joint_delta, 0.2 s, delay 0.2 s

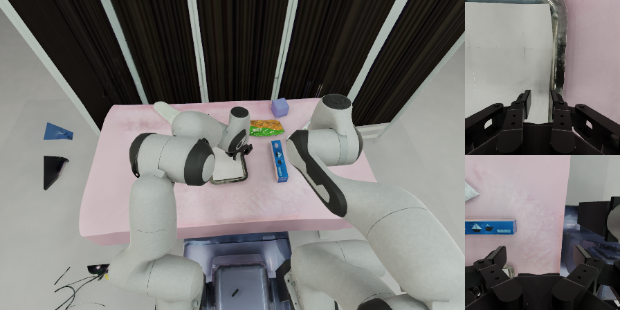R joints 1 -41 1 -154 0 112 44, 324 -243 312, -1 -1 -100, -100 -3 1, 85. L joints -13 34 -13 -113 13 145 -85, 548 -19 40, 0 0 -100, 10 -100 0, 26. Camera -104 45 1101, 53 -3 -85, -6 -100 -1

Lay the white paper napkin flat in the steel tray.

L512449484492484458511540
